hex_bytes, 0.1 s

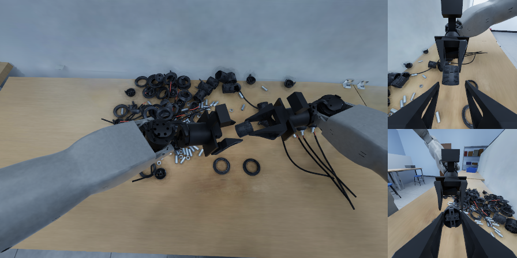R 152 431 206, -98 7 -20, -20 -1 98, 36. L 108 440 194, 92 34 20, 21 1 -98, 54. Base. Head 0 62. Camera 573, -1 91 42, 100 1 0

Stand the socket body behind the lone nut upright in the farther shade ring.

80C8067D58047D77E9BC57C27C474080F7FE80D678800800800800800
